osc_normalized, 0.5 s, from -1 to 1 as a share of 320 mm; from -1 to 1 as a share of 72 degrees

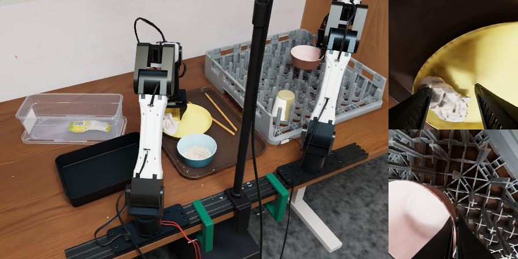R 363 -562 131, 30 2 -95, -55 -81 -19, 5. L 390 28 26, -1 1 -100, -36 -93 0, 56. Camera -550 377 811, 69 -32 -64, -42 -91 0

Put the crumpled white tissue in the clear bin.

[0.000, 0.000, 0.000, 0.000, 0.000, 0.000, 1.00, 0.004, 0.007, 0.003, 0.000, -0.001, -0.002, -0.17]
